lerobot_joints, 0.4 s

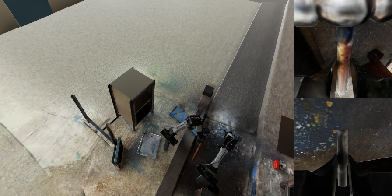R joints 9 158 112 -52 14 83, 431 -191 235, -11 -26 -96, -95 -26 18, 19. L joints -36 126 54 7 9 -51, 280 -19 291, 23 -37 -90, 19 -89 42, 24. Camera -626 -111 1971, 40 47 -79, 76 -64 0
{"right_j1.pos": 8.6, "right_j2.pos": 158.1, "right_j3.pos": 111.5, "right_j4.pos": -51.9, "right_j5.pos": 14.1, "right_j6.pos": 83.3, "right_grip.pos": 21, "left_j1.pos": -35.5, "left_j2.pos": 126.3, "left_j3.pos": 53.7, "left_j4.pos": 6.9, "left_j5.pos": 9.4, "left_j6.pos": -51.3, "left_grip.pos": 27}

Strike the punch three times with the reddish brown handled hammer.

{"right_j1.pos": 3.2, "right_j2.pos": 165.2, "right_j3.pos": 111.9, "right_j4.pos": -35.8, "right_j5.pos": 37.0, "right_j6.pos": 85.9, "right_grip.pos": 0, "left_j1.pos": -45.2, "left_j2.pos": 152.0, "left_j3.pos": 80.2, "left_j4.pos": -8.4, "left_j5.pos": -1.1, "left_j6.pos": -61.1, "left_grip.pos": 0}
